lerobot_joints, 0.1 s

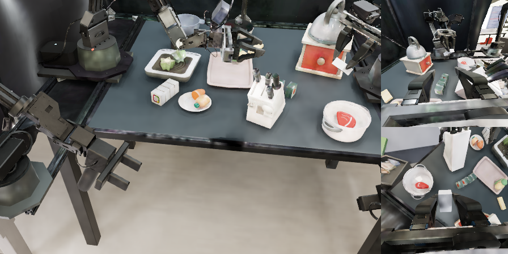R joints 26 -49 62 3 44 -22, -102 -269 147, -31 48 -82, 71 69 14, 35. L joints -20 17 39 -30 -58 18, -76 -46 162, 12 -99 -1, -99 -12 -1, 53. Camera -965 26 615, 75 10 -65, 14 -99 0
{"right_j1.pos": 26.4, "right_j2.pos": -49.3, "right_j3.pos": 61.9, "right_j4.pos": 3.3, "right_j5.pos": 44.3, "right_j6.pos": -21.8, "right_grip.pos": 65, "left_j1.pos": -19.6, "left_j2.pos": 17.4, "left_j3.pos": 39.0, "left_j4.pos": -30.2, "left_j5.pos": -57.6, "left_j6.pos": 17.9, "left_grip.pos": 99}

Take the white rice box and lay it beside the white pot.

{"right_j1.pos": 28.9, "right_j2.pos": -46.3, "right_j3.pos": 59.4, "right_j4.pos": 3.2, "right_j5.pos": 49.8, "right_j6.pos": -24.0, "right_grip.pos": 0, "left_j1.pos": -19.6, "left_j2.pos": 17.4, "left_j3.pos": 39.0, "left_j4.pos": -30.2, "left_j5.pos": -57.6, "left_j6.pos": 17.9, "left_grip.pos": 100}
